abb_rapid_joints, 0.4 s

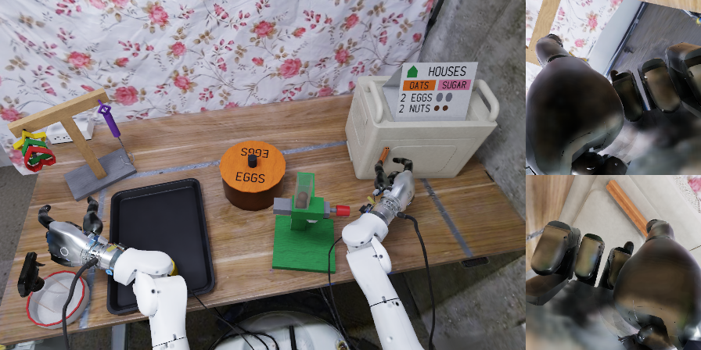R joints -62 7 -3 -99 -24 -28 -51, 595 -353 141, 98 -4 -17, 4 100 0, 30, tips 1 -151 239, 1 -193 241, 9 -149 145, 31 -153 139, 49 -153 126. L joints 63 -2 -6 -110 32 37 44, 547 486 192, 94 19 -30, -18 98 6, 81, tips -42 127 229, -44 223 226, -17 158 128, 3 162 122, 21 171 111. Camera 48 100 885, 60 -10 -80, -16 -99 0
T_ROB_R: MoveAbsJ [-61.6,6.9,-3.0,-99.5,-24.4,-28.0,-50.9], vmax, fine, tool0;
T_ROB_R: g_MoveTo 30.3;
T_ROB_R: Set_thumb [0.9,-151.5,238.9];
T_ROB_R: Set_index [1.2,-192.9,240.5];
T_ROB_R: Set_middle [9.1,-149.2,144.8];
T_ROB_R: Set_ring [30.7,-152.5,138.6];
T_ROB_R: Set_little [49.4,-152.6,126.0];
T_ROB_L: MoveAbsJ [62.6,-2.2,-6.2,-109.7,32.4,37.3,43.6], vmax, fine, tool0;
T_ROB_L: g_MoveTo 80.7;
T_ROB_L: Set_thumb [-42.4,127.0,229.0];
T_ROB_L: Set_index [-43.9,222.5,226.1];
T_ROB_L: Set_middle [-16.9,158.5,127.7];
T_ROB_L: Set_ring [3.2,161.9,121.9];
T_ROB_L: Set_little [20.6,170.8,110.8];

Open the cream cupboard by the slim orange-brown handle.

T_ROB_R: MoveAbsJ [-61.6,7.0,-2.9,-99.5,-24.6,-28.0,-50.9], vmax, fine, tool0;
T_ROB_R: g_MoveTo 29.3;
T_ROB_R: Set_thumb [0.7,-150.7,239.2];
T_ROB_R: Set_index [1.2,-193.0,240.6];
T_ROB_L: MoveAbsJ [60.7,-4.0,-7.6,-109.4,30.7,36.7,44.2], vmax, fine, tool0;
T_ROB_L: g_MoveTo 83.4;
T_ROB_L: Set_thumb [-42.3,127.2,229.1];
T_ROB_L: Set_index [-43.8,222.3,226.1];
